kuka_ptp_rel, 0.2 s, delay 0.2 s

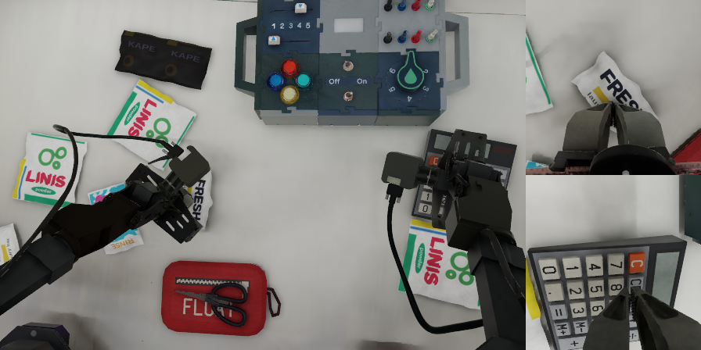R joints -16 20 32 -2 23 -92, 383 -395 68, 25 -7 -97, 95 -18 25, 0. L joints -34 25 29 -5 25 15, 326 61 38, 13 -14 -98, -71 -71 1, 0. Camera 297 -187 860, 9 13 -99, 4 -99 -13

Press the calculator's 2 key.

R: PTP_REL {A1 -0.30, A2 0.17, A3 0.56, A4 0.16, A5 -0.77, A6 -0.44}
L: PTP_REL {A1 0.03, A2 -0.12, A3 -0.01, A4 0.01, A5 0.13, A6 0.01}
